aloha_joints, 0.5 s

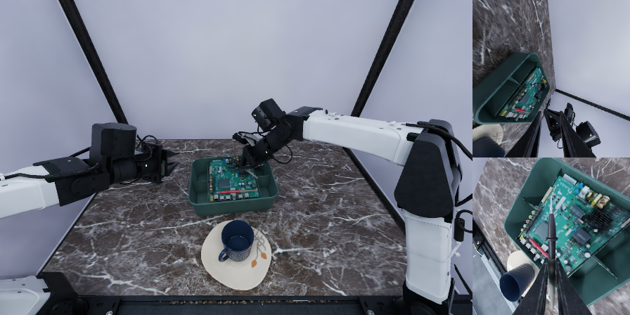R joints 43 118 106 -46 -18 5, 361 -18 162, 18 57 -80, 68 -66 -32, 11. L joints -36 69 49 -7 -4 -100, 329 187 224, 77 -44 -46, 47 -10 88, 26. Camera -86 2 578, 76 1 -65, 0 -100 -1
[-0.633, 1.207, 0.854, -0.127, -0.072, -1.745, 0.28, 0.750, 2.065, 1.854, -0.806, -0.318, 0.090, 0.11]

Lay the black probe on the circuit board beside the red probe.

[-0.629, 1.204, 0.849, -0.127, -0.072, -1.745, 0.29, 0.788, 2.102, 1.815, -0.721, -0.263, -0.472, 0.00]
